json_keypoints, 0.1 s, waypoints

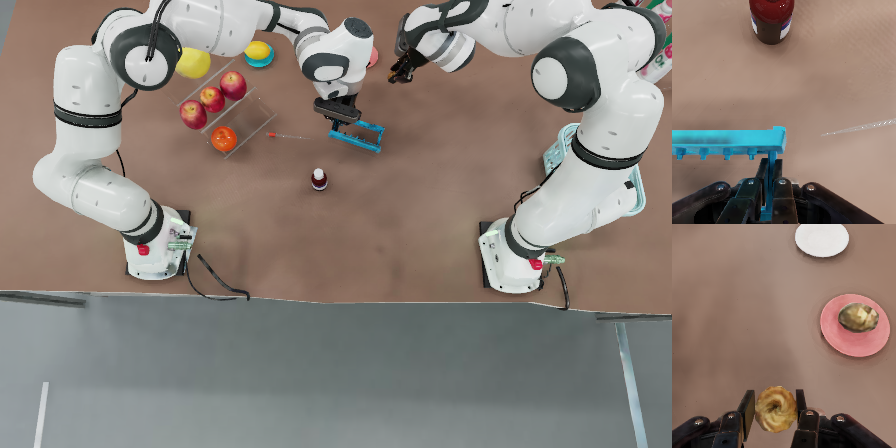R 515 -171 85, 6 47 -88, 99 -14 0, 38. L 331 6 79, -17 15 -97, 25 96 11, 8. Camera -280 -21 1177, 26 1 -96, 4 -100 0
{"right": {"points": [508.1, -227.2, 191.2, 486.6, -167.1, 85.5, 544.3, -175.0, 85.3]}, "left": {"points": [350.9, -12.5, 196.0, 334.2, 18.9, 80.6, 327.4, -7.7, 77.6]}}

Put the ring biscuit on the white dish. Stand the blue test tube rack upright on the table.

{"right": {"points": [531.4, -164.8, 201.5, 533.3, -107.9, 95.4, 552.9, -112.0, 95.4]}, "left": {"points": [318.5, -20.0, 197.2, 334.3, 5.7, 80.6, 332.1, -14.4, 77.6]}}
